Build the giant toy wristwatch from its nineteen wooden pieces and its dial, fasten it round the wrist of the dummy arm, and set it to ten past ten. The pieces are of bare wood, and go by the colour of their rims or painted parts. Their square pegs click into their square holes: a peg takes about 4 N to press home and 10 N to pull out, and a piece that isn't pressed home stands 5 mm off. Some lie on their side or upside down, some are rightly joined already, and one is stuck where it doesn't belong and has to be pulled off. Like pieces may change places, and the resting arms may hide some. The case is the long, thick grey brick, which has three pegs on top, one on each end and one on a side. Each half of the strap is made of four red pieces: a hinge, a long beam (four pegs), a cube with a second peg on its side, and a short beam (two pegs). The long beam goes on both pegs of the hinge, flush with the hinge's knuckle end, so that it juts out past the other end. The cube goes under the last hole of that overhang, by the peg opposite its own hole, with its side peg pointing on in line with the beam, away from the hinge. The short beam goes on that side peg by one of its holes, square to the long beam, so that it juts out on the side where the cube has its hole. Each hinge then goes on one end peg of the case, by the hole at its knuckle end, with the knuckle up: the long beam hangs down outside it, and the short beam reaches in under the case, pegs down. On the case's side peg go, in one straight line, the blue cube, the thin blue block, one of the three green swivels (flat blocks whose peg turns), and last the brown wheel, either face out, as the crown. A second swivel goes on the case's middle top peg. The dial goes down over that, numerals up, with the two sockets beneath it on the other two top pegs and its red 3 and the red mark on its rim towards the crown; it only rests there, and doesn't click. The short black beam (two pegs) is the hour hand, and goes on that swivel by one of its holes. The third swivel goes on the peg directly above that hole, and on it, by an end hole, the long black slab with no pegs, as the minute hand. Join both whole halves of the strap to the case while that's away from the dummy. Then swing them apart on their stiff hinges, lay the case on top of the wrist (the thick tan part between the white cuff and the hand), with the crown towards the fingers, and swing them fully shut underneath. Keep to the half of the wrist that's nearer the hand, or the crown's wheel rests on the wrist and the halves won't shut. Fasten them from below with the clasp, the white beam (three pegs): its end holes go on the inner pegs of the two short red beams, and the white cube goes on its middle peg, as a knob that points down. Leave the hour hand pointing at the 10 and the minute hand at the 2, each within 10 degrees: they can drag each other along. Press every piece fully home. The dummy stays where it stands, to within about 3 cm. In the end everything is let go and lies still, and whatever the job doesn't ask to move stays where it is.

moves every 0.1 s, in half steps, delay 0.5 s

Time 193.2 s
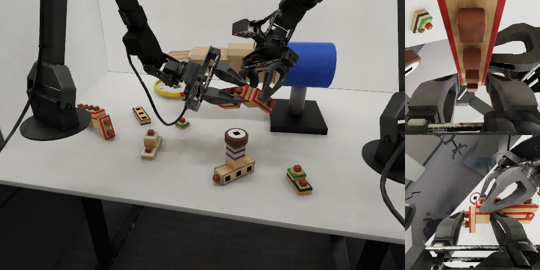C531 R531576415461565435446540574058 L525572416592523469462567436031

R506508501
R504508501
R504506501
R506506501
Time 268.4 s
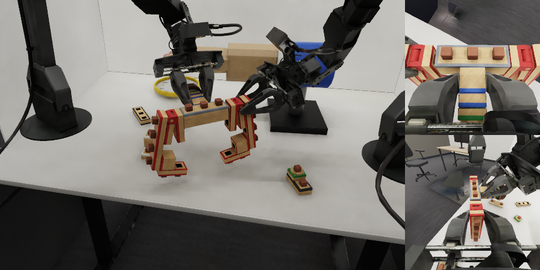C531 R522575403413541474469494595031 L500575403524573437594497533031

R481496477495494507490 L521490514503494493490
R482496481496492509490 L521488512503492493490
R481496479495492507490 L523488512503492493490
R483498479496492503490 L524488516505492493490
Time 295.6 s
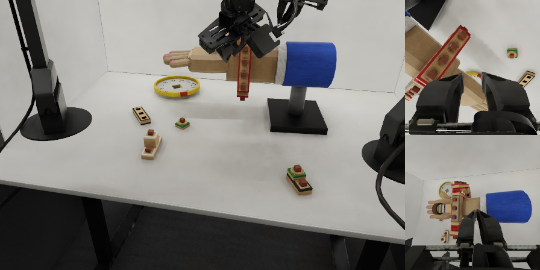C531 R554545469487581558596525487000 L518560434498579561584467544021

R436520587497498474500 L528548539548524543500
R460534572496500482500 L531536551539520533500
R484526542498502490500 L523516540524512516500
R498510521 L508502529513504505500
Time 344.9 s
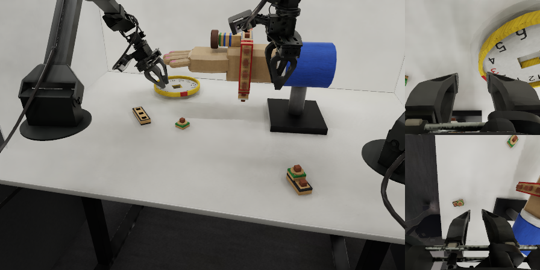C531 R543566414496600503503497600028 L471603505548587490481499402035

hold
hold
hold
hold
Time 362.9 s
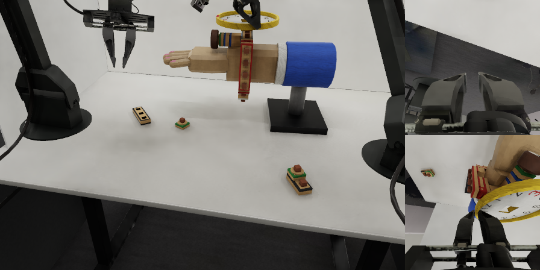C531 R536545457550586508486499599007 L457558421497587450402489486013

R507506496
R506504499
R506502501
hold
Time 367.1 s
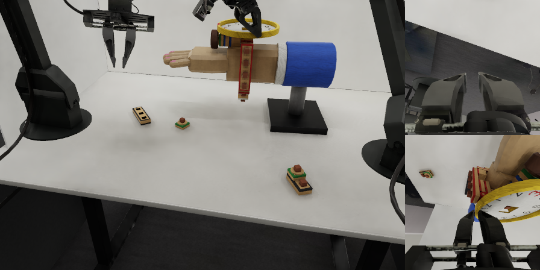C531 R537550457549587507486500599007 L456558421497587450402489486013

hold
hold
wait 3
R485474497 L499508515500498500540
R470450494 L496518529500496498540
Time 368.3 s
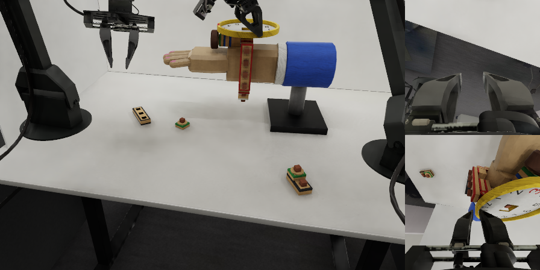C531 R537545456549587506489500599014 L456561424498586449402489486049

R562516383495558527505 L490546582503488495500
R557518378491560526500 L490546582505488495500
R550518375489560525500 L490546582505488495500
R542518379486564523500 L490546582505490497500
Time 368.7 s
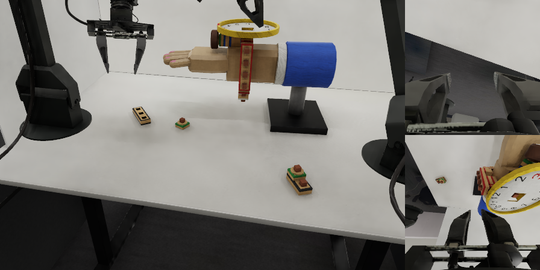C531 R538541443540591497508500600043 L455567434501586449402490481055

R537520384484568524500 L491546584505490495500
R523522403482572520500 L491544584505488495500
R510524420479574519500 L489542584505488495500
R497524437477572517500 L489544584505488495500
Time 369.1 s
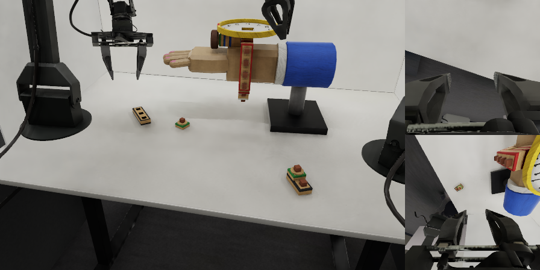C531 R549543422522596482544506590048 L453576447507586450404493474055

R493522446475572517500 L489542584505488495500
R490520451473572516500 L491542586505488497500
R488518453470572514500 L489540584505488497500
R487514458470570512500 L489542578505488497500
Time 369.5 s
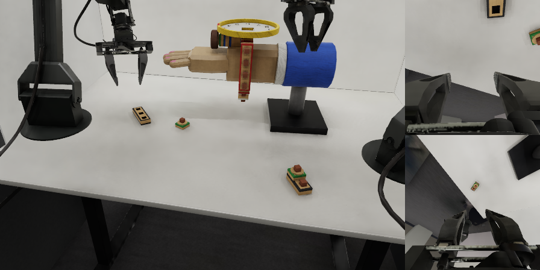C531 R555546404499595470577520561048 L452585460512586451405495468055

R486510460468570513500 L491542573505490497500
R486508464466570511500 L493540557505492497500
R485508466464570512500 L498538539505492497500
R484506473462568512500 L499524525506494499500
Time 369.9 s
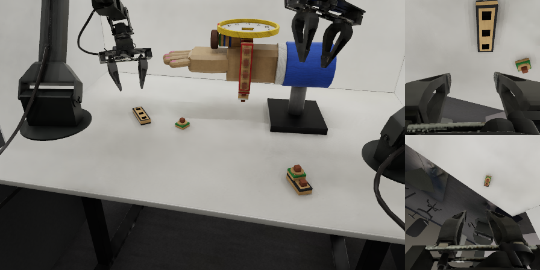C531 R554548394475590463593533518048 L450595473517586452407497462055

R485506479460568512500 L499510516506496499500
R480508492458566513500 L499496515506498499500
R476510503458566513500 L499490513
R470514521456564513500 L497488513
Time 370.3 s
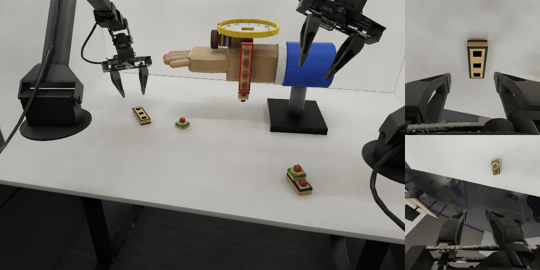C531 R552549387454581463588537470048 L449604482521586453409499458055

R466516534456566513500 L497488513
R464520544454564514500 L497486513506498501500
R463522550452564514500 L497486513
R466524552450562516500 L499486513
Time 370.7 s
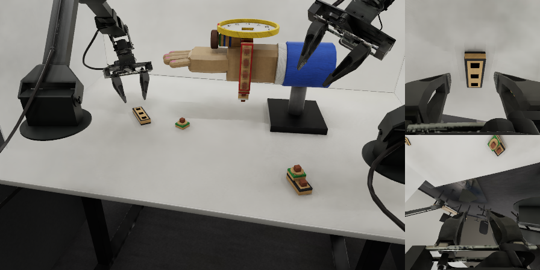C531 R549550384435570470565529430048 L450607482522586453410499457055

R469526555450562516500 L500486510
R471528555448562517500 L499488506
R473528557448562517500 L499490504
R474532554447560519500 L501490504
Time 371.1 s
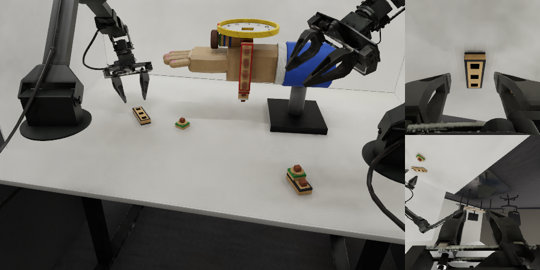C531 R544552391422560483530511405048 L449607483522586454410500457055

R474534552447558521500 L498494502
R478532543453548518500
R481528537460540516500
R488520519474522512500
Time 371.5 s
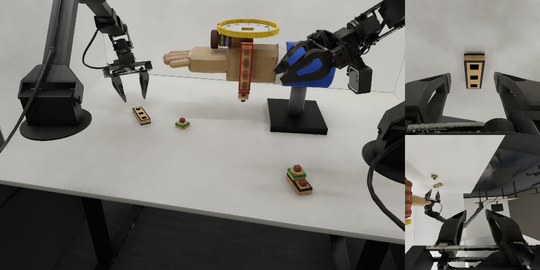C531 R539555401414550500491485402048 L449606483522586455410500457055

R491514506485510507500
R494512499491502504500
R493512497490500502500
R493512497490500502500
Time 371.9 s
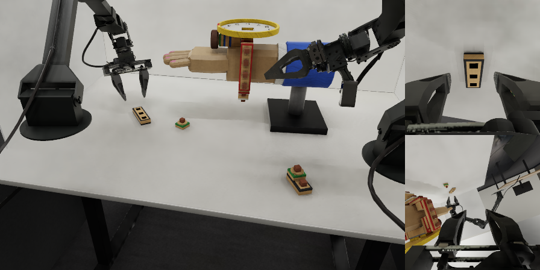C531 R536559409412543517464459416048 L449606484522587455410500457055

R493512495490500502500
R495508497494500501500
R498504498
hold
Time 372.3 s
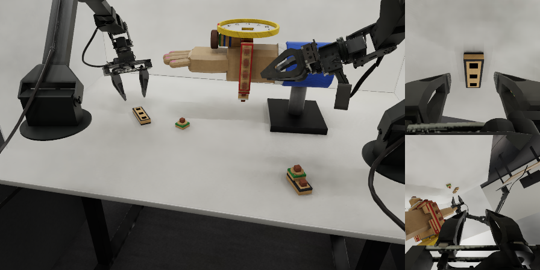C531 R536560410412543519461456419048 L449606484522587455410500457055

hold
hold
hold
L508516490
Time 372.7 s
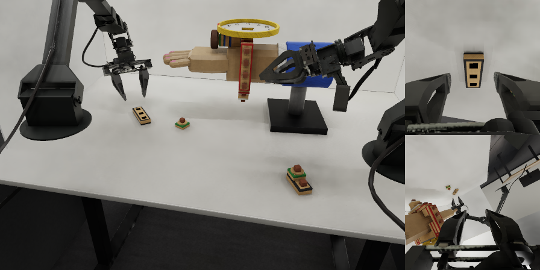C531 R535561410411543518461453420048 L449606484522587455410500457055

L513530483
L516536478
L516528480
L516524480
L514526479
L514526479
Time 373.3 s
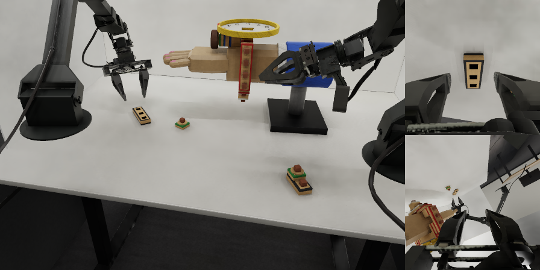C531 R535561410411543518461453421048 L449607483522587456410500456055

L512526481496504499500
L513522483
L510522482494504499500
L510526480494502499500
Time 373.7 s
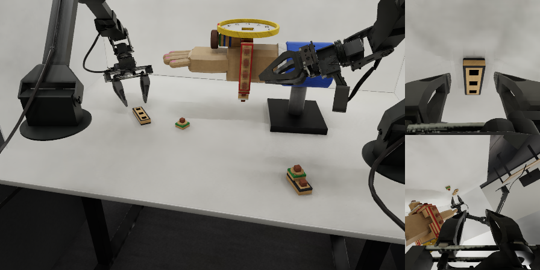C531 R535561410411543518461453421048 L450611482522588457411501455055

L512528479494502499500
L510528480494502499500
L510524480494504499500
L510522482494504499500
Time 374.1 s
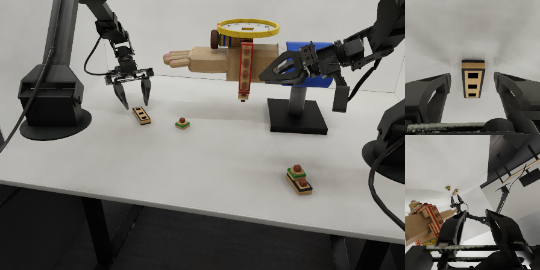C531 R535561410411543518461453421048 L451612481522588458411501455055

L509520482494504499500
L509520482494504499500
L509520482494502499500
L507516486
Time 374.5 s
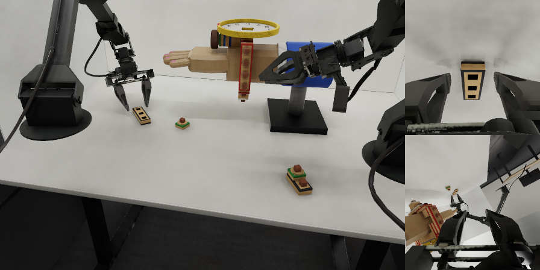C531 R535561410411543518461453421048 L451613481522588458411501455055

L505510493496502499460
L501506496498502500460
L500504498498500500460
L498502500500500500470
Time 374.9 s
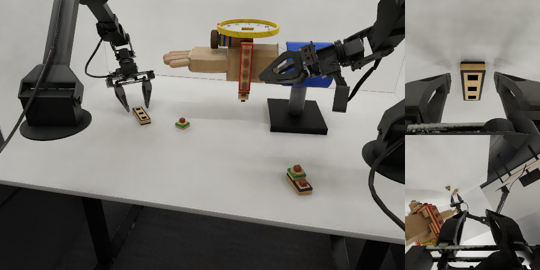C531 R535561410411543518461453421048 L452615479522588457410501456055

L500500500500498500470
L500500500500500500470
hold
hold
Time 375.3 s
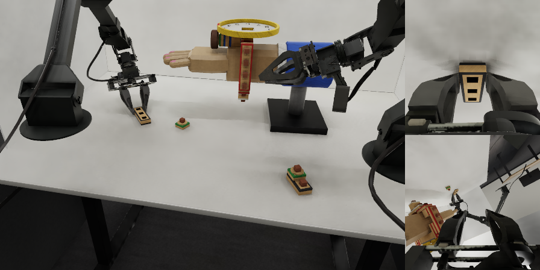C531 R535561410411543518461453421048 L453616478522587455410500457031

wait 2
L502472498502502498490
L504446491503502495490
L514416460514510481490
L524396440530520465490
L530396418538524455490
L532404408537522454490
L531408404539522451490
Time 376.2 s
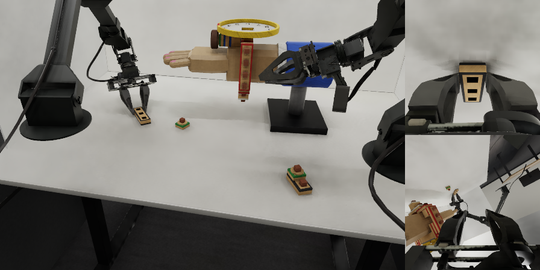C531 R535561410411543518461453421048 L453615477522586454410500457031

L533412401539522449490
L544418407538524447490
L556420413539526443490
L566426423541528442490
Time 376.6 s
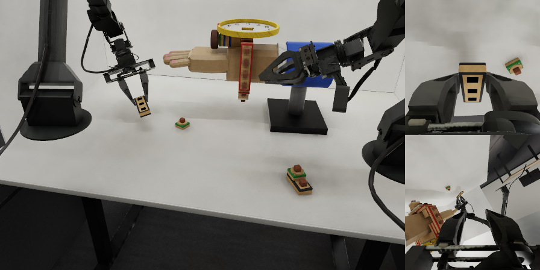C531 R535561410411543518461453421048 L458598463537586465408529475031

L573430430539528441490
L577434435539528441490
L580434434539530441490
L582434434537532441490
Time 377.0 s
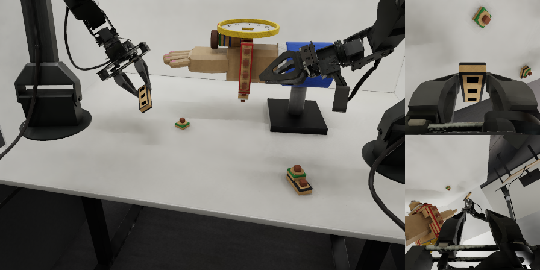C531 R535561410411543518461453421048 L466584446558578476420561503031

L583434436537530441490
L591440448537532439490
L598446461538532439490
L607454474537532439490
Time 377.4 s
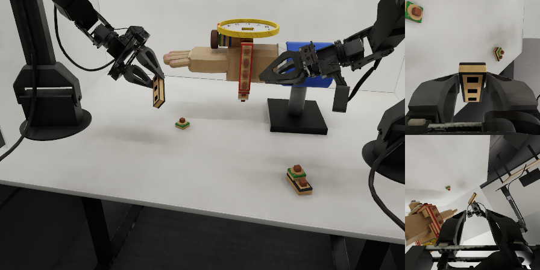C531 R535561410411543518461453421048 L478572434578559481449579535031

L611460481535532442490
L616462488535530442490
L618462490535530442490
L605474484526522458490
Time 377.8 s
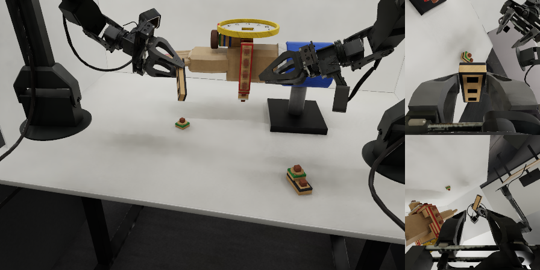C531 R535561410411543518461453421048 L493561425590535475488576563031

L592482481515514472490
L555492489505506487490
L526496499503500493490
L508500509
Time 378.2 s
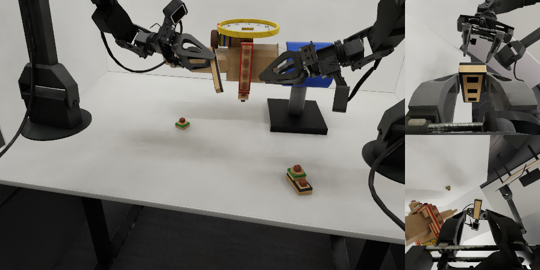C531 R535561410411543518461453421048 L513555421592511461527557578031

L504500507
L501500506
L501500506
L501498506
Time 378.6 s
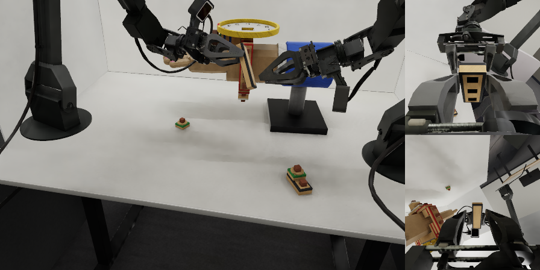C531 R535561410411543518461453421048 L524553418589504455538548579031

L501498504
hold
hold
hold
